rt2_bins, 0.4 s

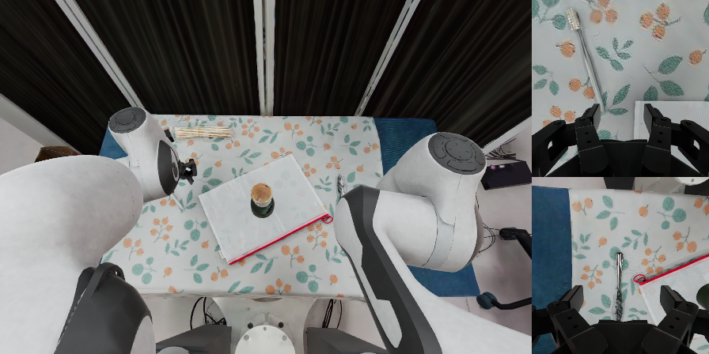R 367 -222 220, 0 0 -100, -6 100 0, 85. L 492 275 100, 1 -1 -100, 47 -88 1, 50. Camera 189 10 864, 40 2 -92, 3 -100 -1

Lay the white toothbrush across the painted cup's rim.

0 128 128 128 128 128 128 1 132 151 118 128 129 151 105
